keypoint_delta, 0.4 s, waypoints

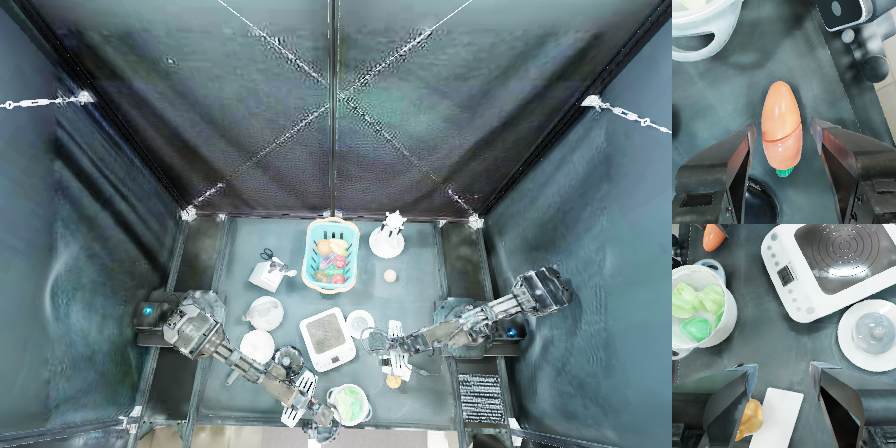R 143 1110 99, -50 86 -10, 3 13 99, 38. L -85 1225 -23, 13 99 -8, -47 -1 -89, 45. Camera 1248, 1 90 44, 100 -1 0

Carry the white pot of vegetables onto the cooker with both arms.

R466506470502501500498499491 L495421495543495492537488504
